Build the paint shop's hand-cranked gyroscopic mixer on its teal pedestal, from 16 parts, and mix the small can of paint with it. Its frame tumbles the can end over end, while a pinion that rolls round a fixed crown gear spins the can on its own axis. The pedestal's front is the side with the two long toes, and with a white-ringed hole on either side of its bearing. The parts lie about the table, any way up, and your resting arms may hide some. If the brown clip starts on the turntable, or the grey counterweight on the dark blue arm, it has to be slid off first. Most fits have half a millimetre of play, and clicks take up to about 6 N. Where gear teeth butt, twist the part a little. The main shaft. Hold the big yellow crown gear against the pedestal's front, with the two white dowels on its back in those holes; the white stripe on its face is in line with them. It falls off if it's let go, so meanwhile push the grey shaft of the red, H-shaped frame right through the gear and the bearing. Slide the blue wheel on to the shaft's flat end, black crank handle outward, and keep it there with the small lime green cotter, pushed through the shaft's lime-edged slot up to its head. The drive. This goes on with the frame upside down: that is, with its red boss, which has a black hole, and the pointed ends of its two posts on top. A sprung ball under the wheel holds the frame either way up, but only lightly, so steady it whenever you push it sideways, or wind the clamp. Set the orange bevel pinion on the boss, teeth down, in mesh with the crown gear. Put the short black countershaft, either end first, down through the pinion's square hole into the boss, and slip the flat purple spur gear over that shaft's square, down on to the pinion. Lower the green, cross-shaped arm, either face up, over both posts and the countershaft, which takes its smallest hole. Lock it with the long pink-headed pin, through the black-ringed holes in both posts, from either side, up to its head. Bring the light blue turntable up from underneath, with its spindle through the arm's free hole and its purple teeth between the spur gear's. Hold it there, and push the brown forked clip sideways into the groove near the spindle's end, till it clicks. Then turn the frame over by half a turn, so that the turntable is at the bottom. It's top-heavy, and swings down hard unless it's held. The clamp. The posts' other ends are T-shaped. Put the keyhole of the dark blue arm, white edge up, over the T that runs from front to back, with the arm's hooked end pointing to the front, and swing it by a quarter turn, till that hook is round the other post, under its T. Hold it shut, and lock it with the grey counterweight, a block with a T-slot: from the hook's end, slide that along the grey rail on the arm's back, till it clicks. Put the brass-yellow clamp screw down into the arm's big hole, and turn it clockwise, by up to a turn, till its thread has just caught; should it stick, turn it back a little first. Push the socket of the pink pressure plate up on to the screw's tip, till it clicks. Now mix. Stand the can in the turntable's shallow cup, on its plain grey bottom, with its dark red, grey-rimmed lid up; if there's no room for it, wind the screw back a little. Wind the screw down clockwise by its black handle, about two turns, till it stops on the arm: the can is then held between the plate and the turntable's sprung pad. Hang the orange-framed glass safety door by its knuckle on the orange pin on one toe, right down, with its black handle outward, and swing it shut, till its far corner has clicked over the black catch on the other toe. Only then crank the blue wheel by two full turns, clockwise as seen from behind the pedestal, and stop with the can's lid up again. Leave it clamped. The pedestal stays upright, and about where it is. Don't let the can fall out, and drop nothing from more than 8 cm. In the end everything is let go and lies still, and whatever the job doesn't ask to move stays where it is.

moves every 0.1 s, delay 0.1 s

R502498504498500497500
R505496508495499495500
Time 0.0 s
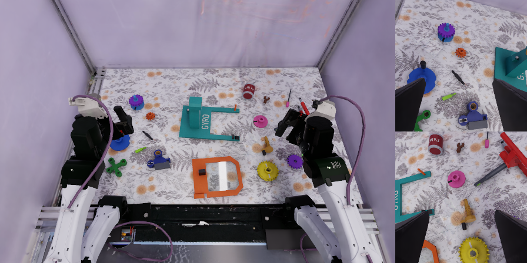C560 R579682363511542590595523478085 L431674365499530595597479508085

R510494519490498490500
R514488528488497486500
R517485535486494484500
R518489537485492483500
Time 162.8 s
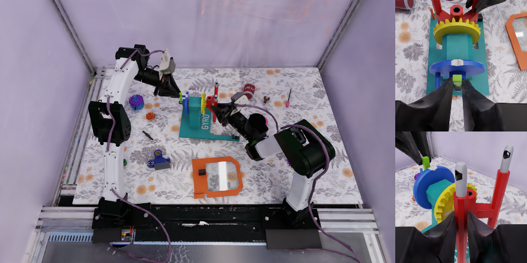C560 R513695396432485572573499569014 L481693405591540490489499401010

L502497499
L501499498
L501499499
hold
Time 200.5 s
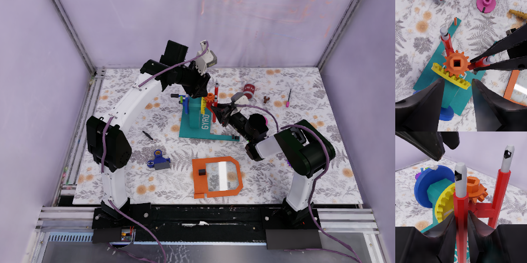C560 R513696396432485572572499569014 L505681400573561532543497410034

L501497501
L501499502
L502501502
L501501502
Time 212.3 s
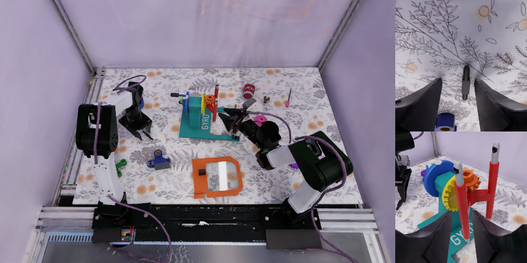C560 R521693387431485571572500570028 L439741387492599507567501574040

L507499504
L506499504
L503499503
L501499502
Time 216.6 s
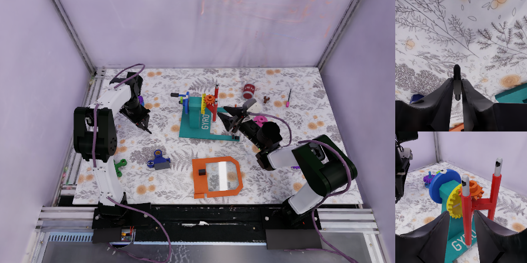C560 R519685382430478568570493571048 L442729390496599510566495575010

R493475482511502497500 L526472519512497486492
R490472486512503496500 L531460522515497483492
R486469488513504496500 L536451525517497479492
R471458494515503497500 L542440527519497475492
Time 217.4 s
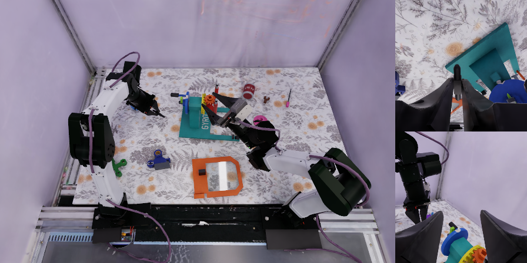C560 R503656375430456556570471565049 L459710400526591532553459575009

R478485509505505497500 L534442511514502478492
R487492507503505498500 L531443507513503479492
R486492506503504498500 L531441506514503478492
R486494504502503499500 L532433505515504478492
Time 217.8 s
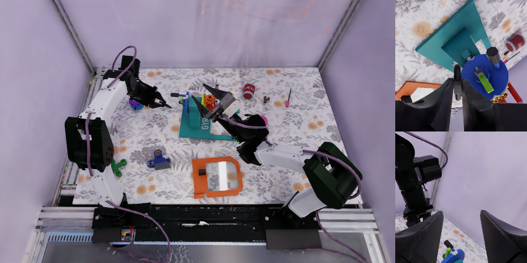C560 R498651376432453556572467561049 L465700402539584537544447572009

R489497503 L532428503516505477492
R492500504 L532427500516506477492
R493500504 L530427497515507477492
R493500503 L529427493515508478492
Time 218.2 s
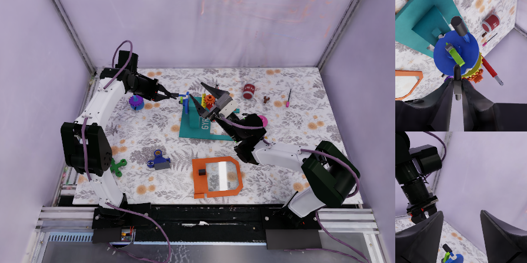C560 R497650376432453556573467560049 L472687402553573543535435567010

R493500503 L529425491515509478492
R493500502 L523438492513508482492
R496501501 L521440490513509483492
R498501501 L518444488512509484492
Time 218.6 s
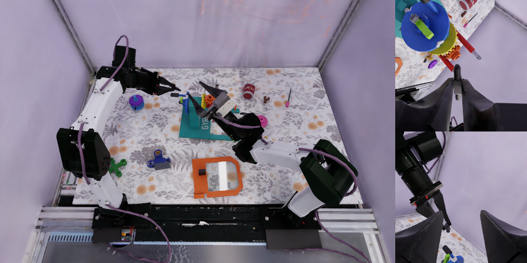C560 R495650377432453557573466559049 L477675401564562546528426562010

L517445487512509485492
L516446486512508486492
L515447487512508487492
L513452488512508489492
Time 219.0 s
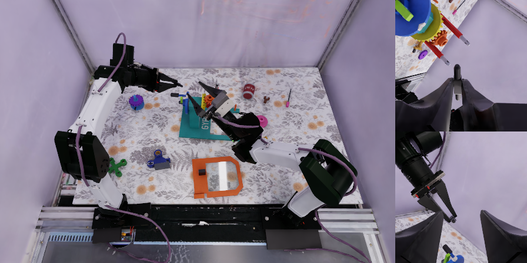C560 R495650377432454557573466559049 L479669400569556545524423559010

L512456489511507490492
L510461489510507491492
L510462488510507491492
L509462488511507491492
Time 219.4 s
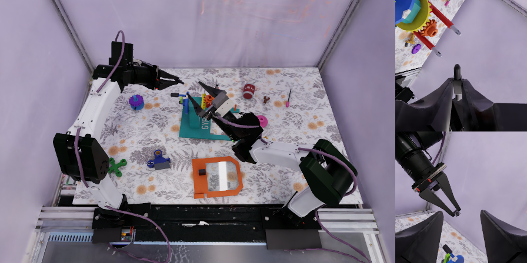C560 R495650377432454557573466559049 L481664399573552544521421558010

L509461488511507491492
L508462488511506492492
L507466489510506493492
L507469490510505494492
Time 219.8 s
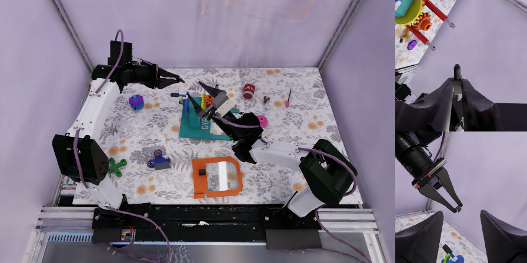C560 R495650377432454557573466559049 L482661398576548544519419556010

L506471491509505495492
L506472491509505495492
L506472491509505495492
L506473491509505495492
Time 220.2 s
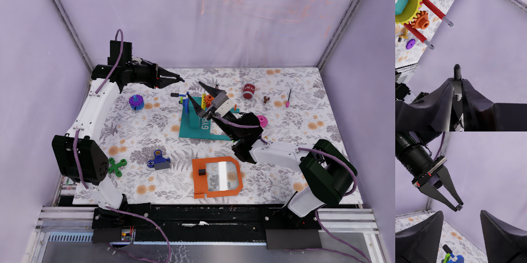C560 R495650377432454557573466559049 L482660397576548544518419556009

L505475492509505496492
L504480494507503497492
L502489498504502498492
hold
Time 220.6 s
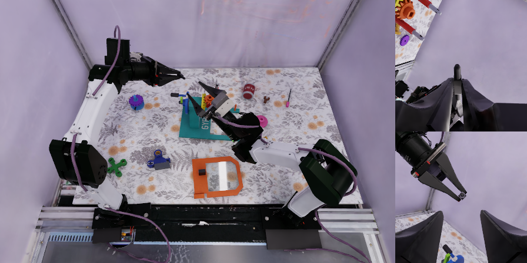C560 R495650377432454557573466559049 L483652395580540545517414548009

L500506503
L499508503
L499508503
L499508503
L499508503
L499507503
L499507503
L499507503
L499507503
L499506503
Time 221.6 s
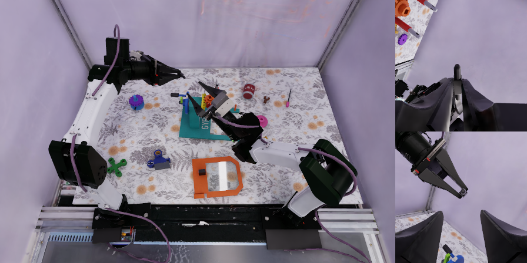C560 R495650377432454557573466559049 L484652395580540544517414547009

L499505502
L499503501
L499502500
L499502500
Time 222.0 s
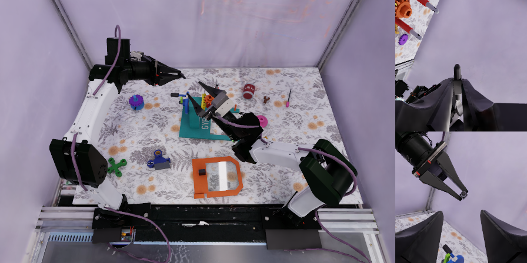C560 R495650377432454557573466559049 L484653395580541544517414548009

L499502500
hold
hold
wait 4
R496499505500500499482
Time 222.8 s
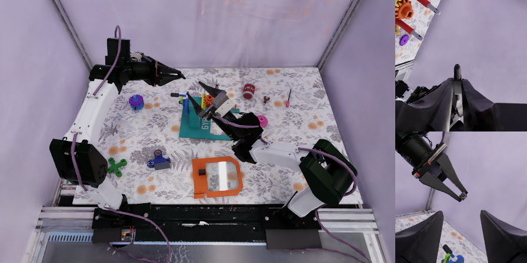C560 R495650377432454557573466559049 L484654396580541544517414548009

R493497511500500499482
R489497516500500498487
R487500517499500497500
R488504516499500496500
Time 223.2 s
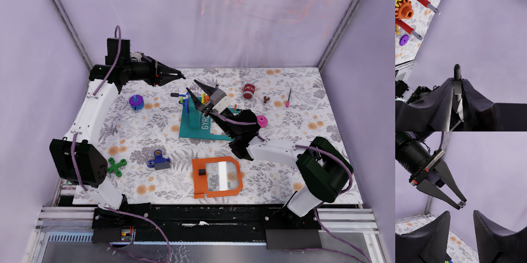C560 R492647380433452556574466559032 L483654396580541544517414549009

R492506512498500496500
R493507510498500496500
R494507509498500496500
R493505510499500497500
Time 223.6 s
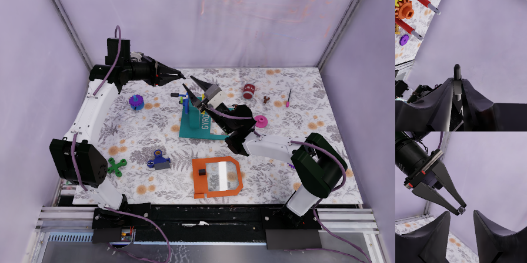C560 R490647383433453557573466559032 L483654395580541544517414549009

R493507511499500497500
R495507508498500497500
R495507508498500497500
R495504507499500497500
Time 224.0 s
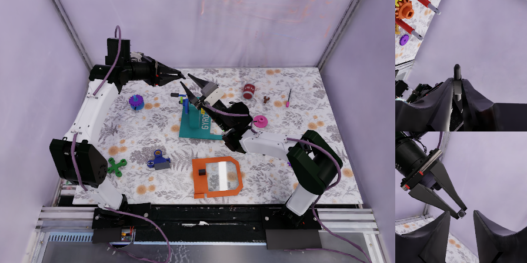C560 R488647385432453557573465559032 L483654395580541544517414549009

R496504507
R497506506498500497500
R499508504498500497500
R500507503498500497500
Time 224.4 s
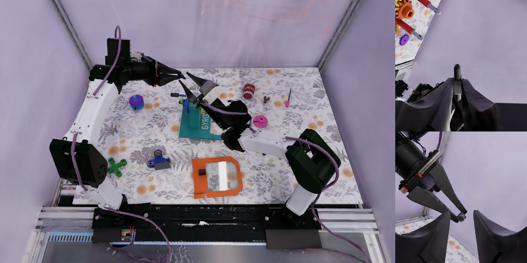C560 R487647386432453557573465558032 L483654395580541544517414549009

R500506503
R500506503
R500505503
R500503501
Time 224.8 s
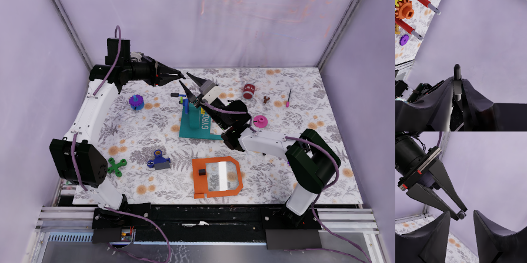C560 R487648387432455557573465559032 L483654395580541544517414549009

hold
hold
hold
R500498499
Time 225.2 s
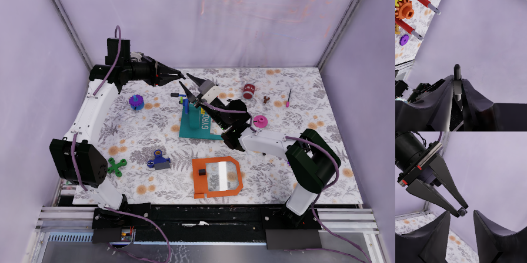C560 R487649387431456557572464559032 L483654395580541544517414549009

R501498499
R501498499
R501498499
R501498499
R500498499
R501498499
R501498499501500501468
R501498499501500501468
R501498499501500501480
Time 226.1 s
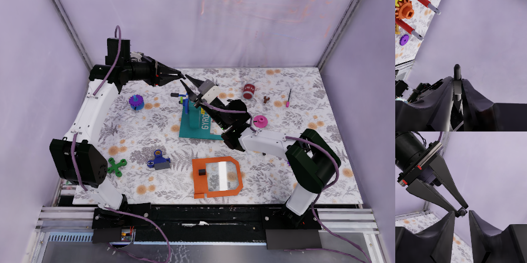C560 R487649387431456558572464559007 L483654395580541544517414549009

R500498499500499501494
R500499499500499501494
R500498499500499501494
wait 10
L500499500500500500514
L500499500500500500514
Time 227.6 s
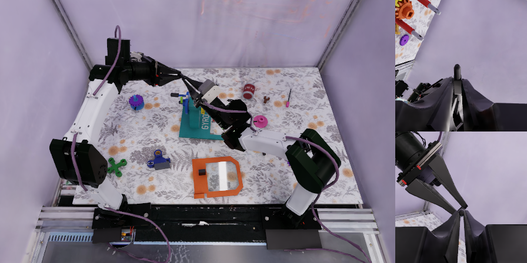C560 R487649387431456557572464559007 L483654395580541544517414549010

L500500500500500500513
hold
R500503502
R500504502
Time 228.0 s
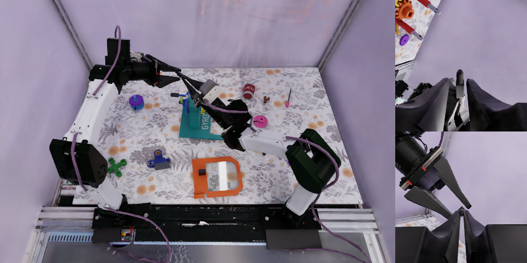C560 R487648386431454556572465560007 L483654395580541544517414549022

R500503502
R500503502 L490497499
R500503502 L482495498
R500503502 L477494497
R500503501 L478491497
R500502501 L483489496
L487487495
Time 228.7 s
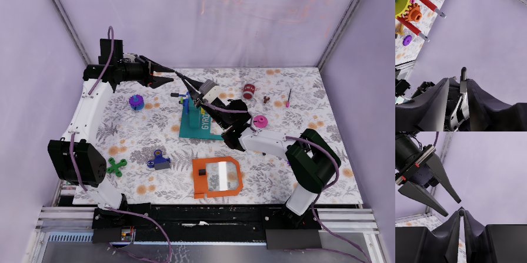C560 R487648386431455556572465560007 L477655396579543544517416551022

L489486495
L489486496
L490487496
L490488496
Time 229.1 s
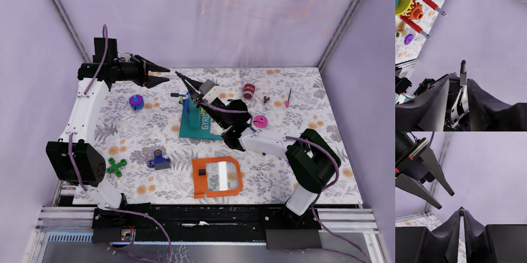C560 R487648387431455556572464560007 L474653395579543544518415550022

L490489496
L492490497
L495490498
L498490498
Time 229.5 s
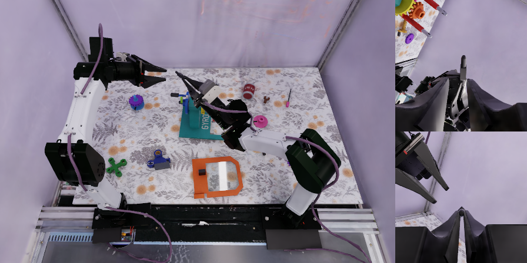C560 R487648387431455557572464560007 L472653394579543544518415550022

L499490499
L499491499
L498491500
L498492500
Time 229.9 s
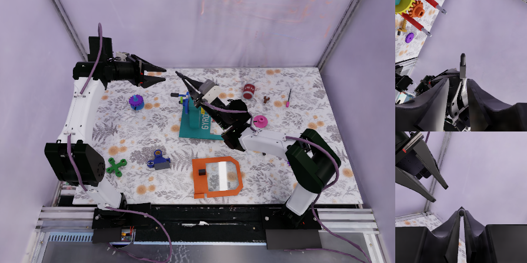C560 R487648387431455557572464560007 L472652394580542544518415549022

L499495500
hold
L500502500
L500502501
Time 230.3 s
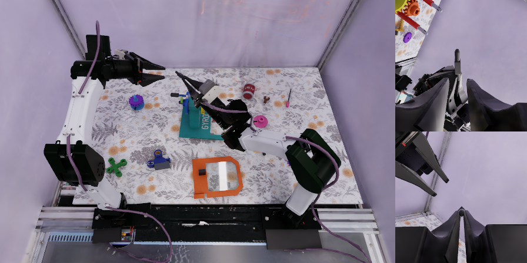C560 R487648387431455557572464560007 L471650394580541544517414548022

L500502501
L500502501
L500502501
L500502501
L500502501
L500502501
L500502501
R496502508499500496494 L500511496500500503500
R491505517497500493494 L500520491501501505500
R487508526494500488494 L499533483501502509500
R485513534492499485494 L499540478503502511500
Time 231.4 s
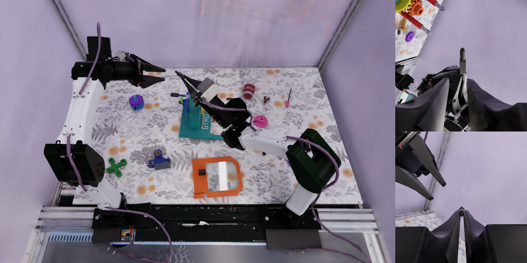C560 R486647388430457558572464560007 L471653392580542543519415549022

R483524538489499481494 L498540475505503513500
R483533538487497478494 L498541476506503514540
R485538536485497477494 L499542480507505515540
R487537531486496478494 L500543483507505515536
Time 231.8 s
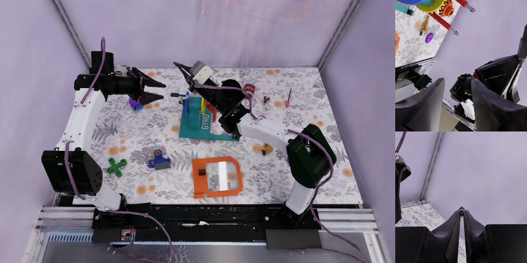C560 R483648400426473561566458562007 L470667384576551540530418548061

R492537527485496479494 L505545494507506515510
R495536525484495480494 L510546503507506516506
R497535523484495481494 L513543510507506516500
R501534520484494482494 L515547515506506516500
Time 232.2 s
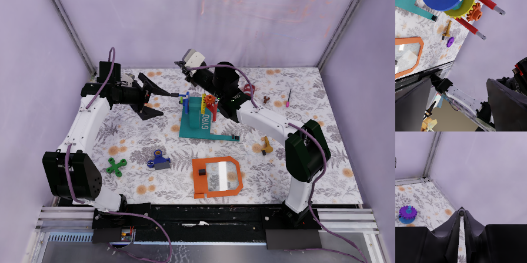C560 R482653409422493562558456568007 L472677382572558538543420542070

R504535516483494482494 L514555518504506516500
R506535513482494482494 L514557518502505516500
R512535510480493482494 L512550515502504514500
R517536507477492481494 L510541512503504512500
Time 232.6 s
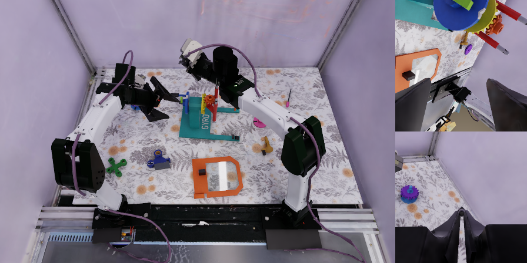C560 R484657414421512560550457575007 L477691386567566534555425537070

R524537500474491481494 L506528508503502509500
R528538494471491481494 L503520506503501507500
R533539482468491483494 L502515503501500505500
R535539474467490484494 L501514502500500504500
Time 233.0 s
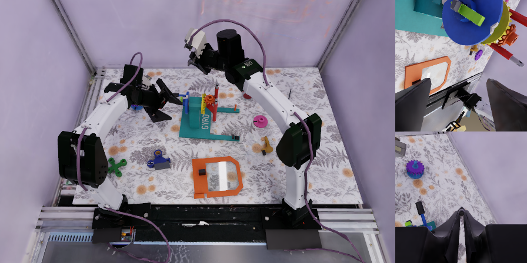C560 R493659417422534553542466584007 L478694387564568535560427534070

R534537467467491487494 L502514500500500503500
R529532466470491489494 L502513500
R523529467474492492494 L502512500
R517524470478493494494 L502508500
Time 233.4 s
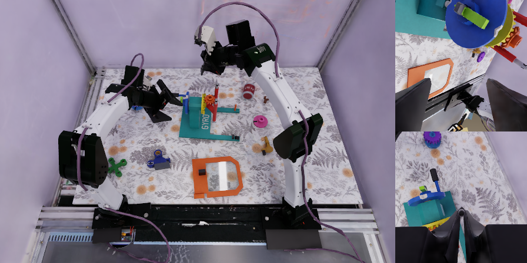C560 R503663411425553539535482592007 L478697387563570535561428534070

R512524475481494496494 L501504501
R509522480485495498494
R506520485488495499494
R504519488490496500494
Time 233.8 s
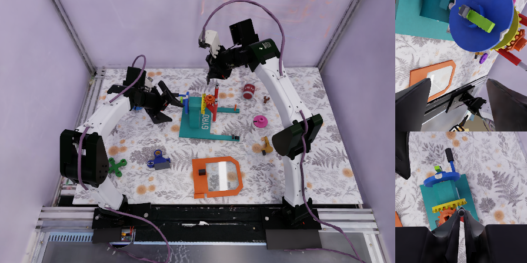C560 R507667406427561531533492594007 L478698388562570535562429533070

R504516488491496501494
R502517490492496501494
R501513491494496502494
R499505492497497503494
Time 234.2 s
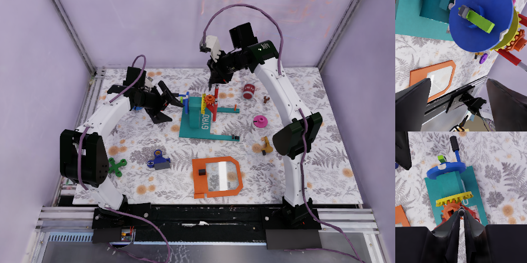C560 R508673405428564526532497595007 L478698388562570535562429533070

R498501492498497503494
R498493494500497504494
R497486495502497505494
R497485496502497505494
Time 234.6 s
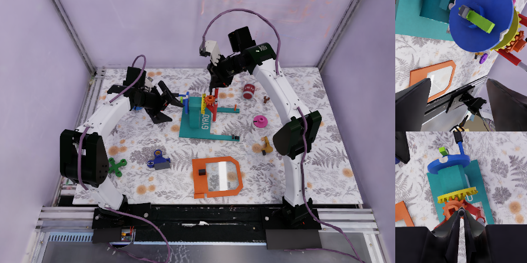C560 R509677404429566524532500595007 L478698388562570535562429533070

R497485495502497505494
R498487496502497505494
R499490497502498503494
R499495499
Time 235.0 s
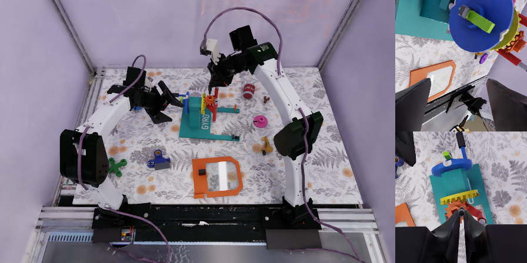C560 R508673403426563524530499595007 L478698388562570535562429533070

R499503500
R499507501
R500508501
R500507501
R500507501
R500507501
R500507501
R500507501
R500507501
R499504499500503500494
R498501497502505501494
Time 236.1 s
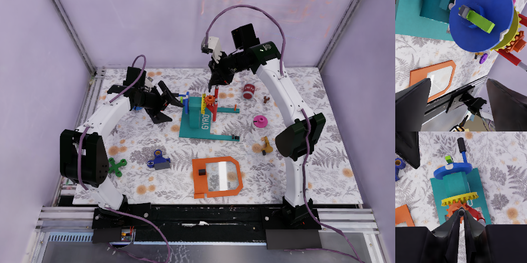C560 R508672403425562524529499596007 L478698388562570535562429533070

R499500496504507501494
R501487496508510502494
R501488495507511501494
R500489496507511501494
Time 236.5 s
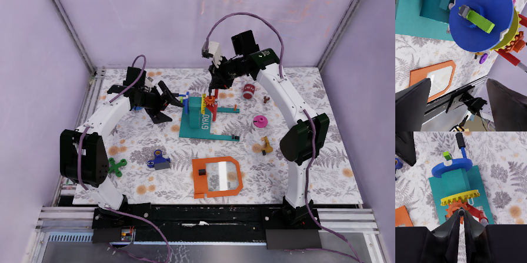C560 R508676402426561529534497594007 L478698388562570535562429534070

R499490497507512501494
R499491496506512501494
R499492496506512500494
R500493496506512501494
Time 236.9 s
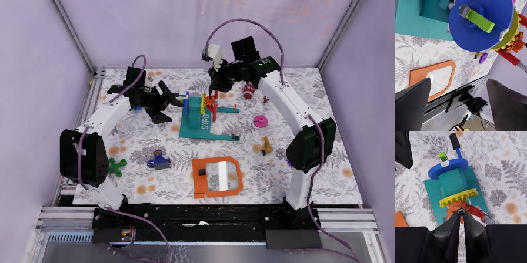C560 R508676401429560538541492591007 L478698388562570535562429534070

R500493497504510501494
R500493497503507501494
R500493498501505501494
R500493498501504500494
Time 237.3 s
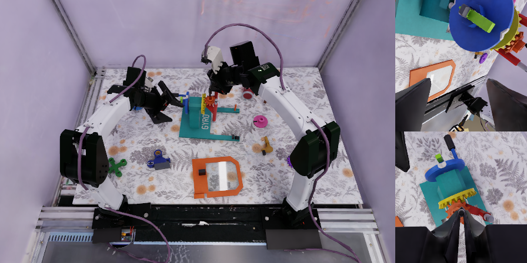C560 R508676401431558543546490588007 L478698388562570535562429534070

R500493498501504500494
R501493498501503500494
R501493497501503500494
R501494497
